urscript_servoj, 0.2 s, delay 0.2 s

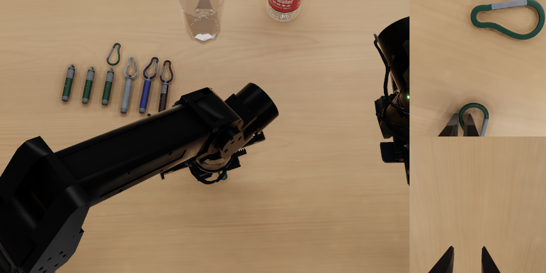R joints 14 88 70 -69 1 103, 262 -241 103, 0 0 -100, -100 0 0, 19. L joints -49 115 81 -51 -9 -68, 265 26 13, 14 4 -99, 31 -95 0, 4. Camera 0 2 864, 35 4 -94, -2 -100 -5
servoj([0.2523, 1.5326, 1.2200, -1.2020, 0.0249, 1.8060]) # right
rq_move(199) # right
servoj([-0.8604, 2.0085, 1.4082, -0.8827, -0.1539, -1.1796]) # left
rq_move(244) # left

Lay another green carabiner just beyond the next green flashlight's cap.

rq_move(196) # right
servoj([-0.7909, 1.9619, 1.4744, -0.9889, -0.1454, -1.0829]) # left
rq_move(255) # left
